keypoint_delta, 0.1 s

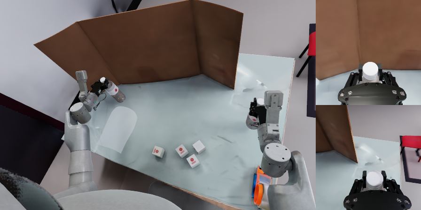R 191 679 328, 16 39 91, 98 0 -18, 32. L -523 682 580, 5 36 93, 100 0 -6, 31. Camera 919, -26 84 47, 95 30 0

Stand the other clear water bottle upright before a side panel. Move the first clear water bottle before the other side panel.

R475497542495493501485493507 L465495522458496507470497491
